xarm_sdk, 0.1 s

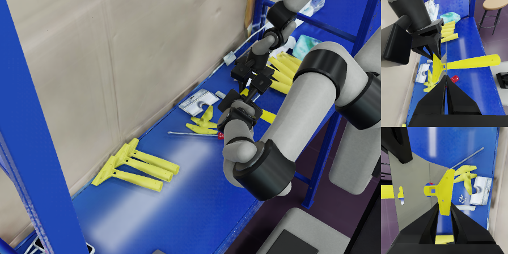R 351 -25 126, 2 35 -94, 100 3 3, 24. L 301 57 163, 23 -76 -61, -95 -3 -32, 1. Camera -144 867 1081, 42 -53 -74, -79 -62 0
right.set_servo_cartesian([351.0, -25.4, 126.4, 178.1, -20.3, 92.2])
right.set_gripper_position(226)
left.set_servo_cartesian([300.6, 56.6, 163.1, -152.0, -46.3, -109.3])
left.set_gripper_position(13)

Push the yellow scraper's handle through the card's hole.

right.set_servo_cartesian([351.5, -57.6, 128.5, 177.7, -17.8, 93.5])
right.set_gripper_position(77)
left.set_servo_cartesian([300.6, 21.6, 163.7, -150.6, -46.8, -109.5])
left.set_gripper_position(0)
